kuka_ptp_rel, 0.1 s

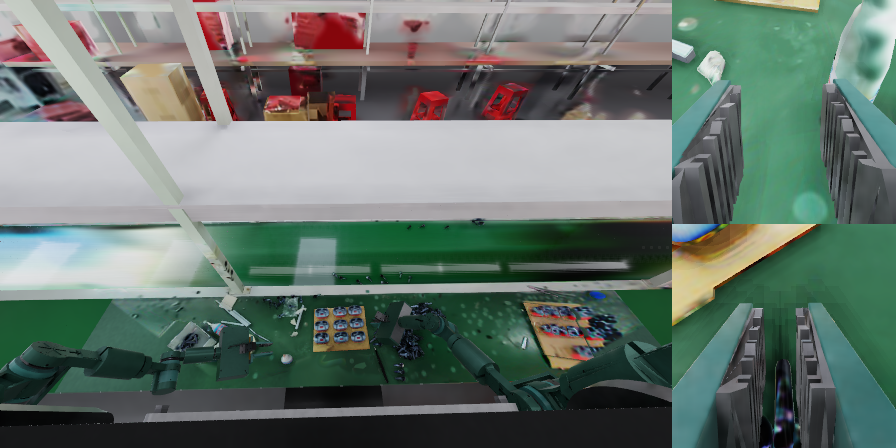R joints -96 92 94 -57 38 35 -76, 352 -175 24, 26 42 -87, 85 -53 0, 11. L joints 71 61 16 -50 -46 -38 4, 254 236 72, 17 -82 -55, -98 -21 1, 25. Torso joints 170. Base. Camera 60 0 1007, 64 -2 -76, -2 -100 1

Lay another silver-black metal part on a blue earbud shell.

R: PTP_REL {A1 0.01, A2 0.00, A3 0.02, A4 0.03, A5 0.16, A6 -0.11, A7 -0.11}
R: GRIP(0.6)
L: GRIP(24.8)
